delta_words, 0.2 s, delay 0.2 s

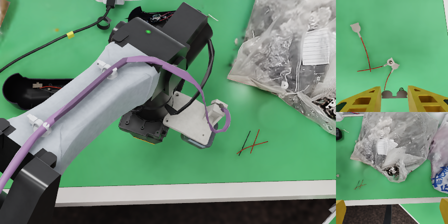R 272 548 266, -1 89 46, 100 0 0, 93. L -33 789 258, -2 100 -1, -35 -2 -94, 23. Camera 856, -1 94 33, 100 1 0

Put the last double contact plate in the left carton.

R right 0 L left 100 down 5 near 31 ccw 39 close 23
